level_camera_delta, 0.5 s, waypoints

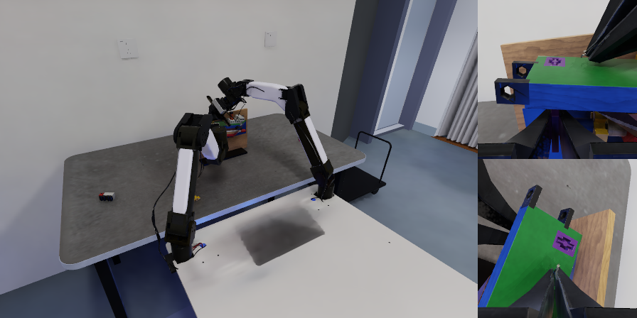R -149 450 1133, -75 66 -3, -57 -63 52, 0. L -174 494 1103, -56 -1 83, 82 10 56, 5. Camera 666, 0 49 87, 100 0 0

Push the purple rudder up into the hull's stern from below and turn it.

R500504499499500499500 L500499500502507501495
